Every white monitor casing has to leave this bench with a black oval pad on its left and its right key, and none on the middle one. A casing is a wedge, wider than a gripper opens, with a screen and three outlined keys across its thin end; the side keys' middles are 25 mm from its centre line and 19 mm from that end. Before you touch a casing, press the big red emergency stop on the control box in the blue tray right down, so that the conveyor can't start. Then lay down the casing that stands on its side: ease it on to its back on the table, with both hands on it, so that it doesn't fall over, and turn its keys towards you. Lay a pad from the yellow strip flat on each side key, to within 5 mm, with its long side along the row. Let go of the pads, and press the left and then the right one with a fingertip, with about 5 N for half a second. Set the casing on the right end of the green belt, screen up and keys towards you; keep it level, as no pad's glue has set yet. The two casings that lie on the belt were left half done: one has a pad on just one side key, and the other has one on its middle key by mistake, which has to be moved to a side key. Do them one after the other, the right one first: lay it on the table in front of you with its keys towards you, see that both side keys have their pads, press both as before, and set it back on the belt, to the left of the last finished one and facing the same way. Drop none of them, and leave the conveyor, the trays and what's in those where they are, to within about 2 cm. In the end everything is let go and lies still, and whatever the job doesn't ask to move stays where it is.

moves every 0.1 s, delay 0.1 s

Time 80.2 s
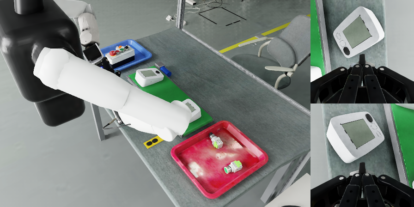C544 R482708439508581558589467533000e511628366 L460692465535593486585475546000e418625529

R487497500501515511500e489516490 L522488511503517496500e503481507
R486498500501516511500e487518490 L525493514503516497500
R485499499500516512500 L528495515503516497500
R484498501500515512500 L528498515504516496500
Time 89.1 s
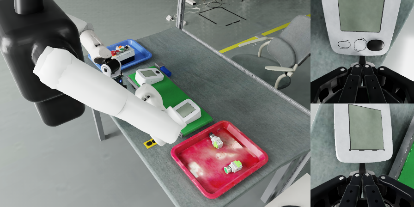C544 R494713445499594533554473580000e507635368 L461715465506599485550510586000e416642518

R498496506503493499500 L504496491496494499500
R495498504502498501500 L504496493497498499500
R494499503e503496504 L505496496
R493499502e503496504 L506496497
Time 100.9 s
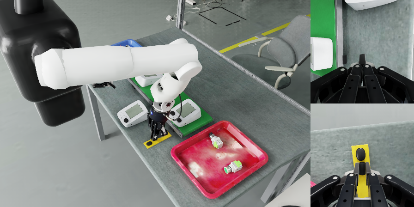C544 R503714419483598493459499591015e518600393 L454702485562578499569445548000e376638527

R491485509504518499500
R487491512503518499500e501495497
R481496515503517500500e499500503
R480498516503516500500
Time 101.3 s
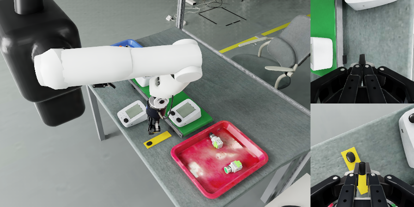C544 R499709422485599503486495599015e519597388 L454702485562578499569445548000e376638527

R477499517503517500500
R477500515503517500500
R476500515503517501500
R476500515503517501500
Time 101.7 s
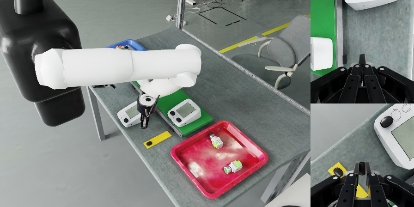C544 R492708429488599511512490599015e519601388 L454702485562578499569445548000e376638527

R476499515503517500500
R475500515503517500500
R475500516503517501500
R474500516503517501500
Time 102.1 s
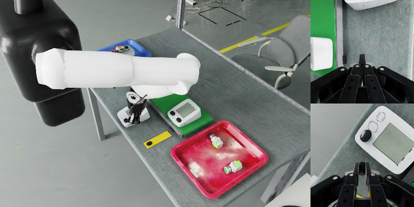C544 R484708435494598519538485591015e517608388 L454702485562578499569445548000e376638527

R474500516503516501500
R473500515503516501500
R474500515503517501500
R473500515503516501500
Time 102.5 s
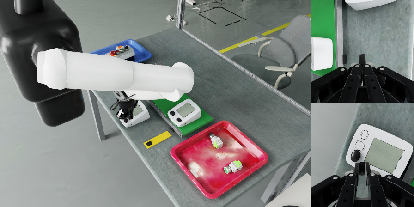C544 R477707441501597525561480577015e514616391 L454702485562578499569445548000e376638527

R481500509501509501500
R483502508501507502500
R487502511502511500500
R486502510502510501500
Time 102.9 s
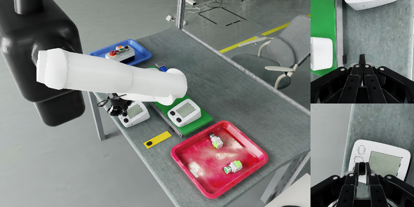C544 R470708445506596527573478564015e510624394 L454702485562578499569445548000e376638527

R489501506501505501500e493513501
R494503505501504500500
R494505506501505501500
R494504507501505500500
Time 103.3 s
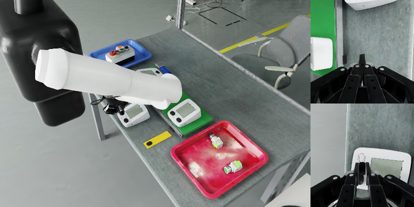C544 R467709448508596528579477556015e507629396 L454702485562578499569445548000e376638527

R495504506501505500500
R494504506501505501500
R496502504e495508499 Le499499500
R496502504500503500500
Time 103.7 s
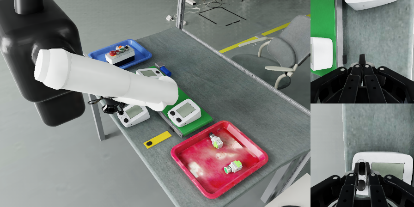C544 R466710450510595529583476550015e505632397 L454702485562578499569445548000e376638527

R497502503
R497500503
R499500502
R499500501
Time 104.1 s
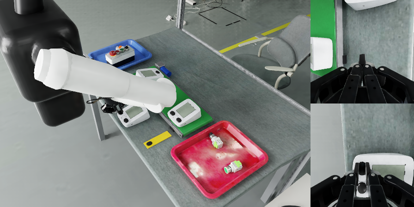C544 R466711451511595529584476548015e504634397 L454702485562578499569445548000e376638527

hold
R498500500
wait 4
R500502501502500501500
R501505501503499501500
R503506499
R503505498
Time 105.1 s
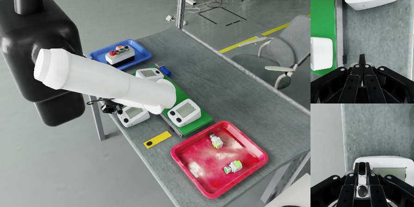C544 R465712451510594531584475548015e503634396 L454702485562578499569445548000e376638527

R503504499
R502503499
R502502499
R502501499
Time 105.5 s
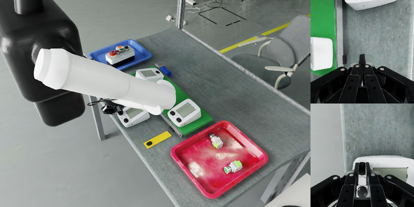C544 R465713451510594531584475548015e503635396 L454702485562578499569445548000e376638527

R501501499
R501501499
R502501499
R501501499
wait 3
R501500500500500501516
R501500500500500501516
R501500500500501500510
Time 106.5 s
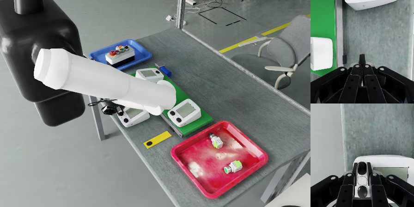C544 R466713451509595531584476548024e503635396 L454702485562578499569445548000e376638527

hold
hold
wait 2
R503492497499497500500 L503501489493503499500
R506485493499495501500 L505503477486506498500
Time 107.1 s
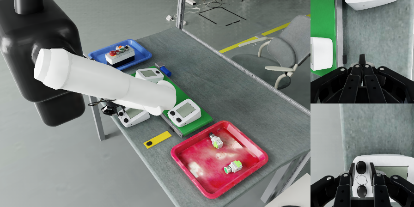C544 R466713451509595531584476549029e504634395 L454702484563578497569446548000e377638527

R521486489499495500471 L507503475485507499500
R532490485498494500471 L507503474484507499500
R525494489499496499484 L506501484490505498500
R526495490499497499500 L505501485491505499500
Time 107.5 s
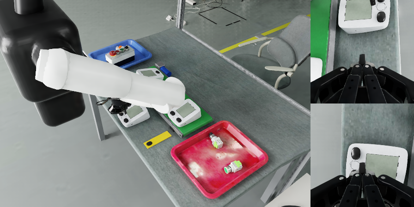C544 R473708447505595530580478556000e510627390 L456703474563573474573456552000e378639527

R528494486498494501500 L507502477486506499500
R526495489498497499500 L507501483490504499500
R527495489499497499500 L506501483490504499500
R529495486498494500500 L507501477486506498500
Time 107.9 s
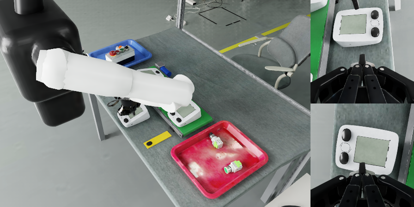C544 R482706443502596528576480562000e514620384 L458703467561567458576464553000e380641526

R528495488498498499500 L506501483491505499500
R523495491499498499500e505489485 L505501485492504499500
R521496491499496500500 L505501484490504499500
R522496492 L504502485491504500500
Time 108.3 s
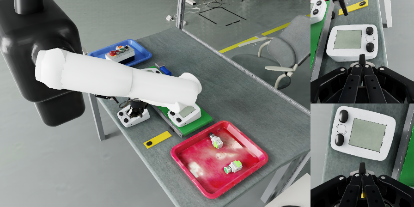C544 R490705439500597526571482568000e517614378 L460704460559558444579470553000e383643524

R518496493499498499500 L504501487493504499500
R514498493 L504500488494503499500
R512498496500499499500 L503501489494502500500
R509499496 L502501491495502500500
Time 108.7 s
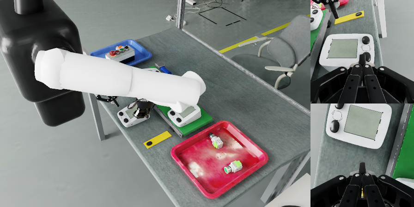C544 R496704436499597525569482570000e518611375 L461704455557552436582475552000e385645523

R508499496499499500500 L502500492496502499500
R508498496 L502500492496502499500
R508498497 L502501492496502500500
R507499496500499500500 L502501492496502500500
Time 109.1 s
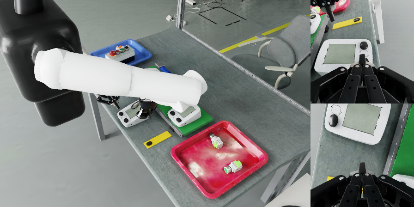C544 R499703435498597525568483571000e519609374 L462704452555547431583478551000e387646521

R505499497 L501500495497502500500
R504499498 L501499498
R502500499 L501499499
Le497502498
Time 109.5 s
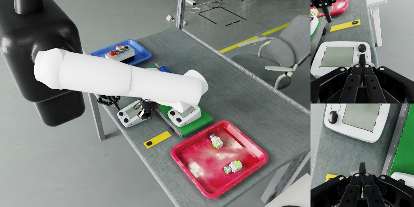C544 R500703435498597525567483572000e519609373 L462705451554545429584480550000e388647521

hold
hold
hold
hold
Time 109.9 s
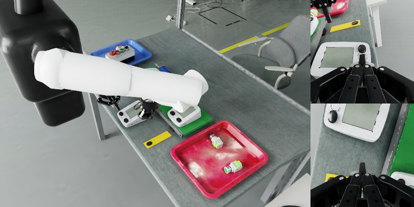C544 R500703435498597525567483572000e519609373 L462704450554545429584480550000e388648520

hold
L504504496
L507508491
L505509495
L500509501
L497507505
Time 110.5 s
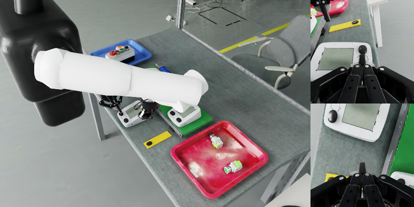C544 R501703435498597525567483572000e519608373 L465707449554545429584480550000e390650518

L496505504
L496505505
L496506506
L497505505
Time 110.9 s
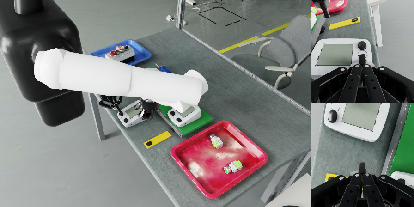C544 R501703435498597525567483572000e519608373 L464709450554544428584479550000e389650518

L497505504
L497505504
L498505504
L497505504
L498504503
L500501500
L501498496
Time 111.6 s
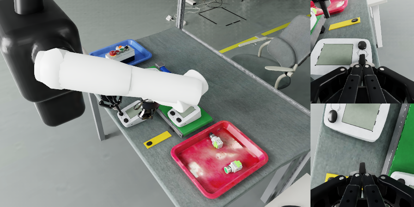C544 R501703435498597525567483572000e519608373 L464709450554544428584479550000e389650518

L503495492
L505492489
L511493481
L517495475
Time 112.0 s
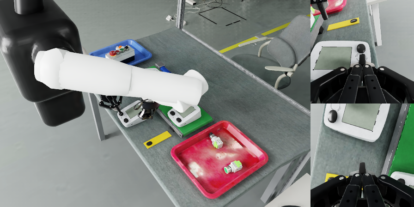C544 R501703435498597525567483572000e519608373 L465708447553546429584480550000e391650517

L517497473
L516498476
L508500489
L501502499
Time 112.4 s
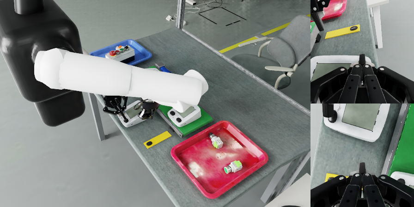C544 R501703435498597525567483572000e519608373 L471708439554546429584480550000e396654512

L498504505
L498503504
L498504504
L497505505
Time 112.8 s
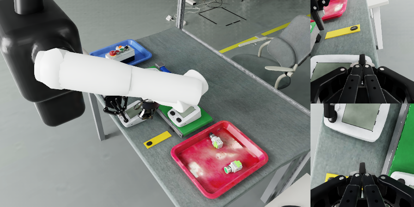C544 R501703435498597525567483572000e519608373 L470709439554544428584480550000e396654512

L497504505
L497504504
L498504504
L498504504
L498504503
L498504503
L500501499
L502497495
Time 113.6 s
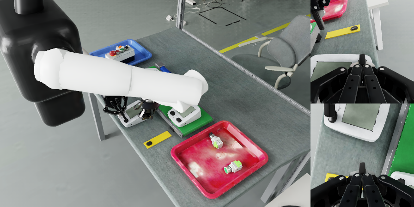C544 R501703435498597525567483572000e519608373 L470709440554544428584479550000e396654512

L504494492
L505491490
L504492493
L503495496
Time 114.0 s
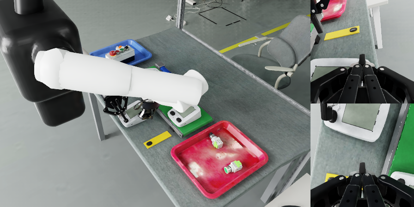C544 R501703435498597525567483572000e519608373 L471708437553546429584480550000e396654511

L502497498
L502497499
L502497499
L502497499
L501498499
hold
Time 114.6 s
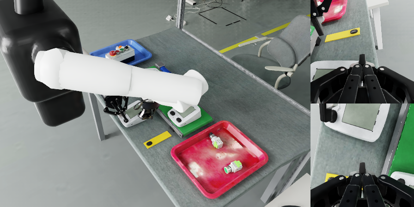C544 R501703435498597525567483572000e519609373 L471707437554545429584480550000e397654511

hold
R497501501501502500540 L499495502506497500500
R494502502502504500540 L498490505513494501500
R490503503502505500540 L495493512515494502500
R489504503502505500540 L495496518515494501500
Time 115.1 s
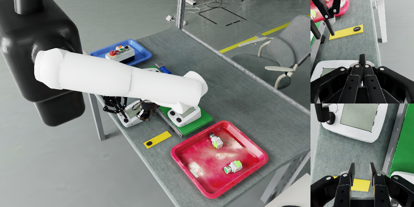C544 R500703435500596526570481569036e519610372 L471704438557554438581474552000e396654512

R486504504503505501535 L496499521515494501500
R486504504503505501521 L495500520515494502500
R487504504503505501507 L495500521515494502500
R487504505503505501500 L496499521515494502500
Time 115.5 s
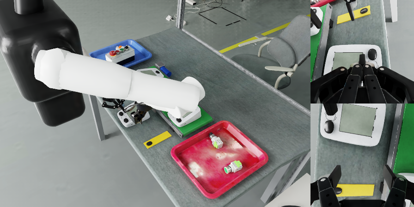C544 R497705436503595530576478562077e518614372 L470704447560568458577464553000e394653514

R486504504502505501500 L496499522516494502500
R486504504503505501500 L496499520515494501500
R490502503502503501500 L498500511508497501500
R491502502501502501500 L498500509507497501500
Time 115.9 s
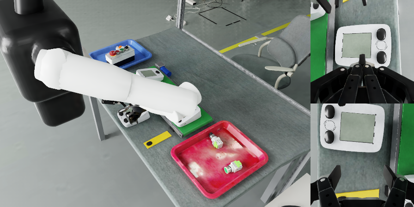C544 R493706437505594533580476555077e516618372 L469704455562576479573455551000e394652514

R491502504502503501500 L497500513510496501500
R490502503502503501500 L497500510509497501500
R493501502 L498500506505498501500
R494501502501501501500 L499499505504499500500
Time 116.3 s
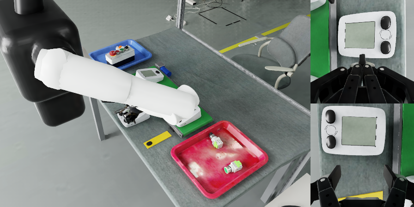C544 R491707438506593535583475551077e515620373 L468704460561579491572450548000e395653514

R495501502 L499500507505498500500
R494501502501501500500 L498500507505498501500
R494500502501502500500 L498500506505498501500
R493501502 L499500506506498500500
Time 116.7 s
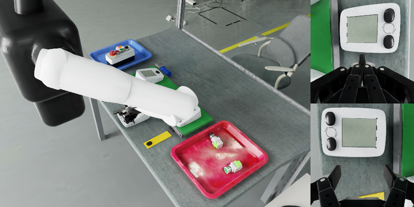C544 R490708438508593536584474549077e515621373 L468703463561580498571447547000e395653514

R495501502 L499500504504499500500
R496500502 L499501501
R498500501
R498500501
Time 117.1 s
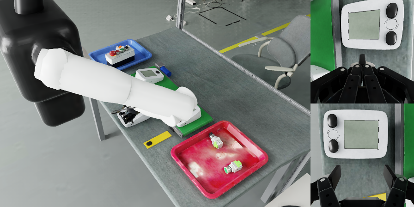C544 R489708439507593536584475548077e514622373 L468703464561579502570445546000e395653513

R498500501
R498500501
R498499501
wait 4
R500511500 L500510500
R500522501 L500521500
R499526499 L499524498
R497524499 L499523497
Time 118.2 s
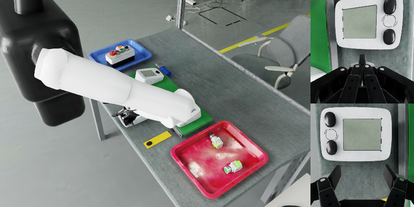C544 R489713440507593537584474548077e513625374 L468709465561579503570445545000e395654512

R497515501 L501513495
R496506503 L502505494
R497502503 L503501494
R498501503 L502500495
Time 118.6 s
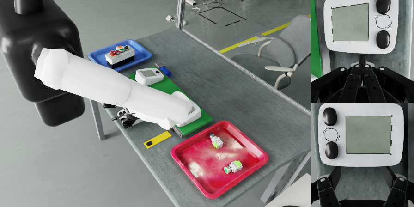C544 R487718440507593536584475548077e511628376 L468714463560580503570445545000e395656510

R498500503 L502499496
R497499505 L502498494
R496498506 L503497493
R495496507 L504495492
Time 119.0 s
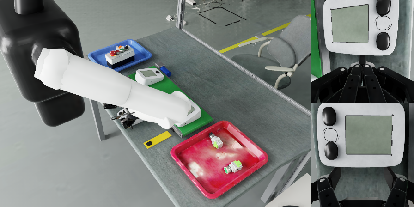C544 R488718440508593535584475548078e511629377 L468714463560580504570445545000e396656509

R495492507 L504492492
R495489507 L504488492
R496479507 L505478492
R496471507503500501500 L505470492
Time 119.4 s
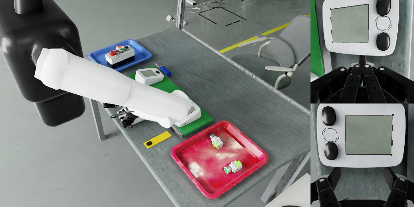C544 R487716440508594534584475548078e512628377 L468712463559581505571446545000e397656509

R497467508503500501500 L505467493498501498500
R497466508503499501500 L505466493498501498500
R497478508503498501500e503493495 L505478492497502498500
R497490507503498501500e500500497 L505490492497502498500
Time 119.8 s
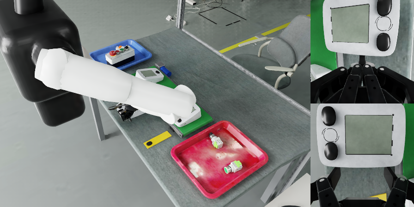C544 R487706440509594534585475547078e514623376 L468701463558581506571446545000e398654511

R495495506503499501500 L503495491497502498500
R495495506 L504495491497502498500
R495496506 L503495492497501498500
R495496507 L503495492498501498500
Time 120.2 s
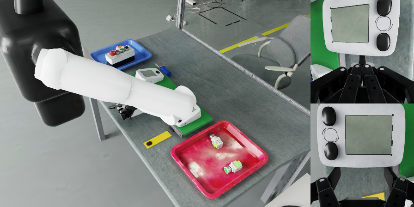C544 R487705440509594534585475547078e514623375 L469700463559581506571445545000e398654512

R495496507 L503495491498502498500
R495496506 L503496491497502498500
R495496506 L503496491497502499500
R495496506 L503496491497502499500
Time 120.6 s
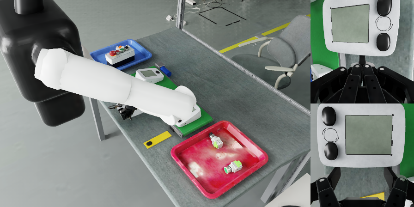C544 R487705440509593534585475547078e514623375 L469700463559581506570445545000e398654512

R495496506 L503496491497501498500
R495496506 L503495491498501498500
R495496506 L503495491498502498500
R496496506 L503496491497502498500
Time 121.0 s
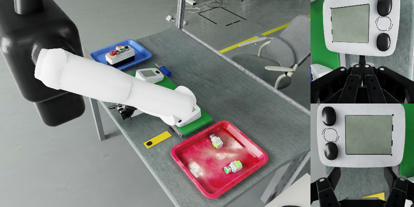C544 R487705440509593534585475547078e514623375 L469700463559581506570445545000e398654512

R496496506 L503496491497502499500
R495496506 L503496491497502499500
R495496507 L503495492497501498500
R495496507 L503495492498501498500
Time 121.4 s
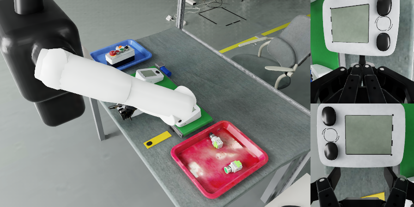C544 R487705440509594534585475547078e514623375 L469700463559581506570445545000e398654512

R495496507 L503496491498502498500
R495496506 L503496491497502499500
R495496506 L503496491497502499500
R509496513 L516496498497501498500
